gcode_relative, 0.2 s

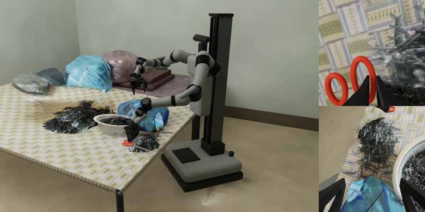R 410 -102 273, 13 74 -66, 86 -42 -30, 73. L 565 206 73, 24 -16 -96, -87 -47 -14, 9. Camera 930 1693 850, -33 -88 -34, -94 35 0

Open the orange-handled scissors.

T1 G91 G1 X2.4 Y10.6 Z-3.5 A-0.2 B1.8 C-0.1 S68.8
T2 G91 G1 X-19.3 Y-9.1 Z16.2 A1.5 B-1.3 C-5.3 S0.0
